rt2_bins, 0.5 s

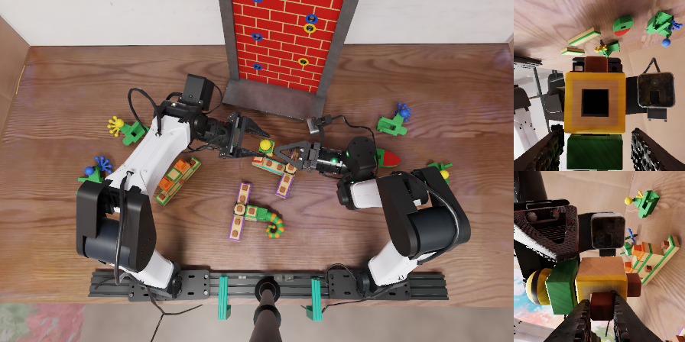R 303 -27 167, 21 98 -2, 24 -7 -97, 13. L 308 13 194, -8 -90 -43, 95 -21 25, 41. Camera 0 21 873, 34 1 -94, 0 -100 -1

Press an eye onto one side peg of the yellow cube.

0 128 128 128 128 128 128 255 127 127 129 131 127 129 141
